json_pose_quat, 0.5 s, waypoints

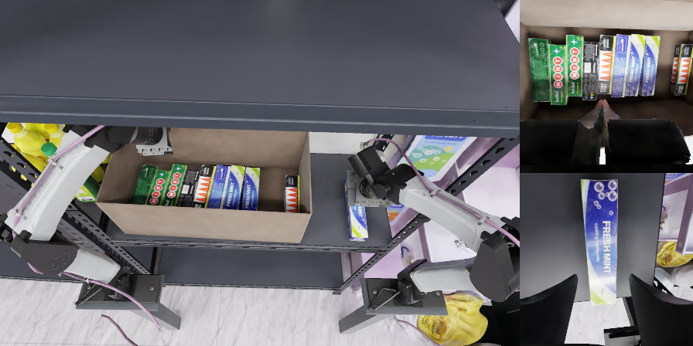R 243 -292 96, 47 -9 -88, -6 -100 8, 64. L 273 243 300, 58 -15 -80, -4 -99 16, 0. Camera -199 16 948, 53 0 -85, 1 -100 1
{"right": {"position": [0.243, -0.292, 0.096], "rotation": [0.044, 0.969, -0.020, 0.241], "gripper": 0.064}, "left": {"position": [0.273, 0.243, 0.300], "rotation": [0.084, 0.949, 0.008, 0.304], "gripper": 0.000}}

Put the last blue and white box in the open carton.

{"right": {"position": [0.242, -0.291, 0.020], "rotation": [0.041, 0.970, -0.010, 0.238]}, "left": {"position": [0.273, 0.242, 0.300]}}
